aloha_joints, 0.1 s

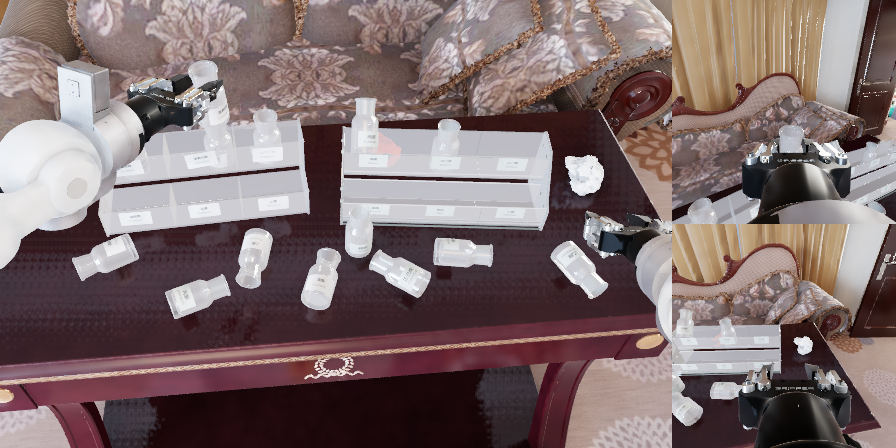R joints -5 3 -13 120 119 -36 48, 551 -388 202, 84 -8 -53, -9 -100 0, 53. L joints 128 38 -98 -95 -108 12 -13, 721 142 295, 86 -42 -27, -43 -90 3, 35. Camera -3 -11 838, 65 -2 -76, -2 -100 1
[2.243, 0.656, -1.713, -1.660, -1.886, 0.209, -0.231, 0.34, -0.093, 0.048, -0.236, 2.101, 2.075, -0.629, 0.834, 0.51]

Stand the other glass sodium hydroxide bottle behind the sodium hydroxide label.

[2.302, 0.697, -1.684, -1.580, -1.888, 0.169, -0.317, 0.00, -0.093, 0.048, -0.236, 2.101, 2.075, -0.629, 0.834, 0.52]
